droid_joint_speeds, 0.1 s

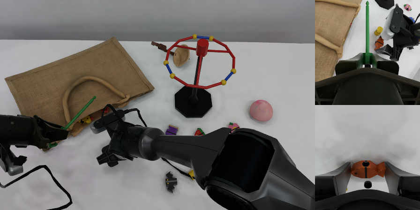R joints 53 141 -94 -18 33 42, 290 120 15, 30 17 -94, -51 86 0, 56. L joints 21 98 -37 -62 49 -75, 282 261 133, 30 -62 -73, -61 -71 35, 18. Camera 4 1 698, 54 4 -84, 3 -100 -2

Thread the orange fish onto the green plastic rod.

[0.01, -0.25, 0.08, 0.05, 0.18, -0.10, 0.84, 0.00, 0.00, 0.00, 0.00, 0.00, 0.00, 0.99]
